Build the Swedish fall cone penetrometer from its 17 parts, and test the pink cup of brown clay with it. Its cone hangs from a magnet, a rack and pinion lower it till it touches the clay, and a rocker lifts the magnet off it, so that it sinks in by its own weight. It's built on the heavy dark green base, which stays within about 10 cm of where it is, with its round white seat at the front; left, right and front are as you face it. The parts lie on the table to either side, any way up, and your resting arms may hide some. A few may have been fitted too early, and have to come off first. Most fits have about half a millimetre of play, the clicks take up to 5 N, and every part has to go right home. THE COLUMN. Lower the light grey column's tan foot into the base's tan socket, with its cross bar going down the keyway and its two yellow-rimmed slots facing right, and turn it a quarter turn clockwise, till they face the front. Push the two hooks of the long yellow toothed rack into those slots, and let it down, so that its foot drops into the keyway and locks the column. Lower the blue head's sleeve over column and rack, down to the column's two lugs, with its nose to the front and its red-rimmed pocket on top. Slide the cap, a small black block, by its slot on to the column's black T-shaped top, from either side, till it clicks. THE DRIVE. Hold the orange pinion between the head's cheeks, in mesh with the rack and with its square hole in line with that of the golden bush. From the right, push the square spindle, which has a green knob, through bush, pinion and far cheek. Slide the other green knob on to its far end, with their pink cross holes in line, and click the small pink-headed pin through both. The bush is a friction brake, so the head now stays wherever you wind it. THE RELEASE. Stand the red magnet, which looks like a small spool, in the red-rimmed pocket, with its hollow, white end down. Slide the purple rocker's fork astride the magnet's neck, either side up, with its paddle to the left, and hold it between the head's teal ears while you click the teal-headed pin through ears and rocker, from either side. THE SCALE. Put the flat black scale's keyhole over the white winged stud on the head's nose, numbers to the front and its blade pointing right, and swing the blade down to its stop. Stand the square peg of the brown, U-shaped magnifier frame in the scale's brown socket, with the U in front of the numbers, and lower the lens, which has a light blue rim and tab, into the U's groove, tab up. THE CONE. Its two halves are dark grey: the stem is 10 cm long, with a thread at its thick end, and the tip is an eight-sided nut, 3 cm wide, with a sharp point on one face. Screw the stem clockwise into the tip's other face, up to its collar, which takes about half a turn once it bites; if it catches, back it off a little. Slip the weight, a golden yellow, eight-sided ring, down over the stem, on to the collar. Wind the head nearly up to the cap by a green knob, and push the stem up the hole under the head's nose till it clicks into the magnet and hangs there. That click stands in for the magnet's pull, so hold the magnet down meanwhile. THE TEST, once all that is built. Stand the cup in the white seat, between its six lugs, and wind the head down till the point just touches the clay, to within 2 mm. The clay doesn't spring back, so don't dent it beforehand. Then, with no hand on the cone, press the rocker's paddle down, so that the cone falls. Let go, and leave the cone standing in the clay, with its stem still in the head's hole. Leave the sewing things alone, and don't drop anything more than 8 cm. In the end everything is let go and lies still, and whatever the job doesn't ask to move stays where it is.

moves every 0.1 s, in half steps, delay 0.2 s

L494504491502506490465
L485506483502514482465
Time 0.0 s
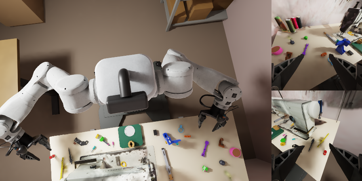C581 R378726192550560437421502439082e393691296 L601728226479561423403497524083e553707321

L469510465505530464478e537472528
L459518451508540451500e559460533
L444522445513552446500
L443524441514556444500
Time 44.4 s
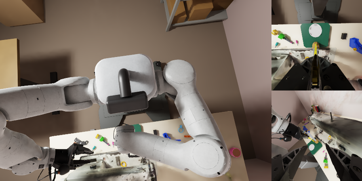C581 R450698197579560487455541420060e407591246 L493730207503597476599499511008e555619217

L502500492
L502500490
L502500490
L502504490
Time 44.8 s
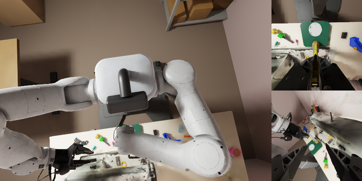C581 R450698197579560487455541420060e407591246 L494730206503597476599499511008e555619217

L502506492
L501506496
L501508496
L500508498
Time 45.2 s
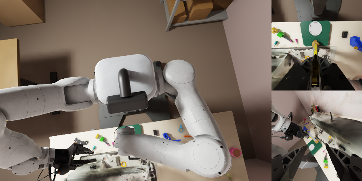C581 R450698197579560487455541420060e407591246 L494730205503597476599499511008e555619217

L500510498
L500510498
L500508498
L500504498
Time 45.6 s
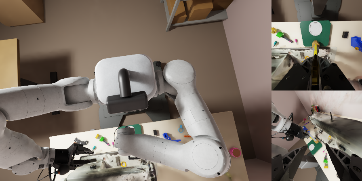C581 R450698197579560487455541420060e407591246 L494731205503597476599499511008e555619217

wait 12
L500502498500500500517
L500500500500500500517
L500500502500500500513
hold
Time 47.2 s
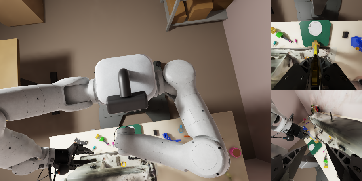C581 R450698197579560487455541420060e407591246 L494732205503597475599499511016e554620217

L499494504
L499486506
L498468512
L497452514
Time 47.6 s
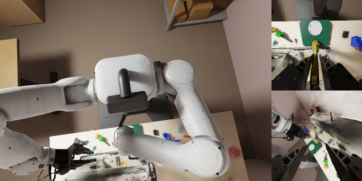C581 R450698197579560487455541420060e407591246 L494731205504597475599499512023e555619217

L496452518
L496456520496500501500
L494500527488498499525
L491540533482496498525e456530476
